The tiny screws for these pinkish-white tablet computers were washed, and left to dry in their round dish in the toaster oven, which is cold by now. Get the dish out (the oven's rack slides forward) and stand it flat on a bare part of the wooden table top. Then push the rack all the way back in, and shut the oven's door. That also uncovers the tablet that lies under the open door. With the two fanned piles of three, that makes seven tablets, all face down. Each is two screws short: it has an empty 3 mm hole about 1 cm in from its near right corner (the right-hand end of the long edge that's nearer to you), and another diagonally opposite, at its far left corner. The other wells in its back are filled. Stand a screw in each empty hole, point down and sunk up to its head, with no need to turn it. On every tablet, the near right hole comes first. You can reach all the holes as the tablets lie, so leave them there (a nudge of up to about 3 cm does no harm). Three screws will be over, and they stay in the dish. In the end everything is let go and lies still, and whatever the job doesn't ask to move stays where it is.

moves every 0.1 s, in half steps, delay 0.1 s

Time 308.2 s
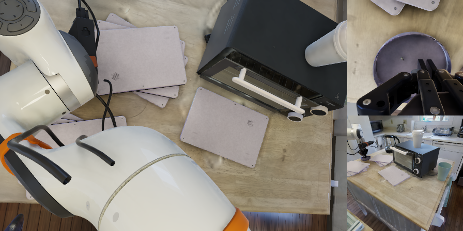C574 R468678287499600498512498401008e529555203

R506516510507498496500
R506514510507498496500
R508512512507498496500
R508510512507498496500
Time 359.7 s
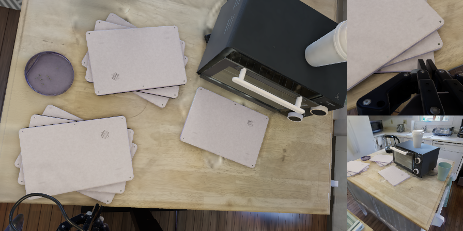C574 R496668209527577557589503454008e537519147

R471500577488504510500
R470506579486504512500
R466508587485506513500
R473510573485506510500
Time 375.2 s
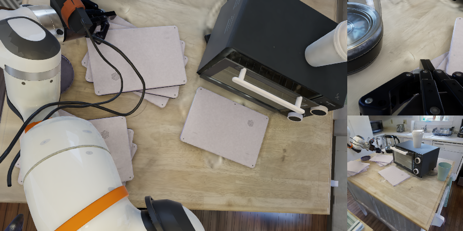C574 R504672332574549547553500415002e508589206

R500516531
R496516530
R495516528
R495516528
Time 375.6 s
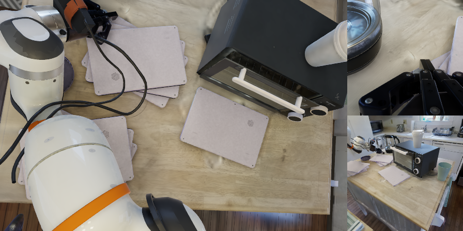C574 R505673333574549547553500415002e509590207

R497516527
R497512527
R497510527
R497510527
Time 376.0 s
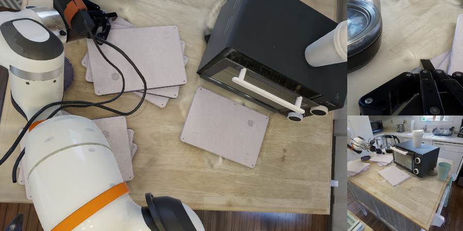C574 R505674333574549547553500416002e509591207

R497510527
R497508527
R494500524
R490490519
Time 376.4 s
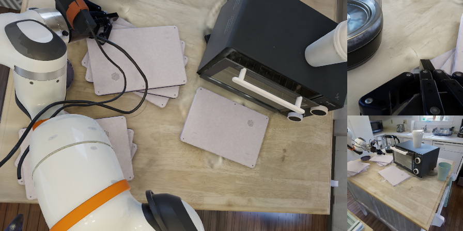C574 R505677334574548547555499416002e509594207

R492492512
R495492507
R497492503
R500494500
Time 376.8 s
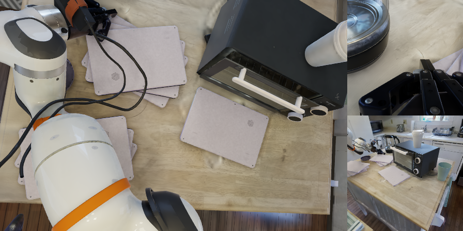C574 R504676336573548549556500417002e510596207

R500496497
hold
R502500496
R502500496
R502500496
R502502496
R502502496
R502502496
R502502496
R502502496
R502502496
hold
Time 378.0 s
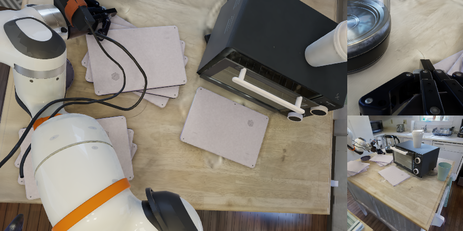C574 R504676336573548549556500417002e510596207

hold
R499500498
hold
hold
hold
hold
hold
R500500500
hold
hold
R500502500
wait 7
R500502500
R500504500
hold
hold
hold
hold
hold
R500504500
hold
hold
hold
hold
hold
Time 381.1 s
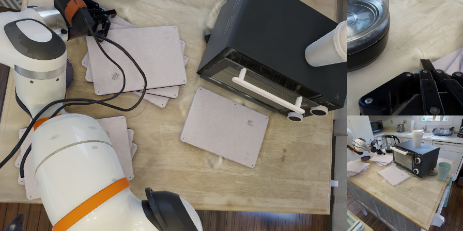C574 R504677336573548549556500417002e510597207

hold
R500500500
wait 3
R499500498498500501514
R499500498498500501512
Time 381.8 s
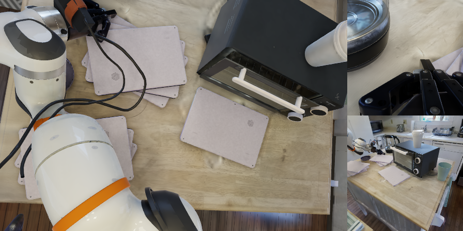C574 R504677336573548549556501417003e510597207

R497500500498500501510
R499500498
R499498498
R499494498
